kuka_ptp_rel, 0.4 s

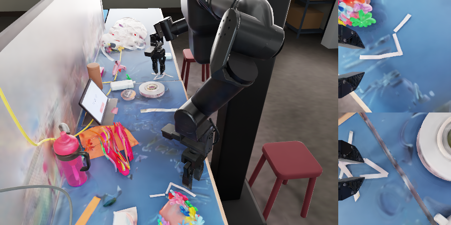R joints 38 -32 -18 -104 44 21 69, 132 -498 32, -5 -4 -100, 85 -52 -2, 28. L joints -49 96 -113 -122 51 32 7, 77 436 59, 0 0 -100, -70 -72 0, 47. Camera 228 1046 815, -9 -81 -58, -99 10 0

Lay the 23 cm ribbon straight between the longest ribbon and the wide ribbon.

R: PTP_REL {A1 -1.09, A2 -1.01, A3 -0.41, A4 1.55, A5 -1.82, A6 -2.58, A7 -0.40}
R: GRIP(28.2)
L: GRIP(48.3)
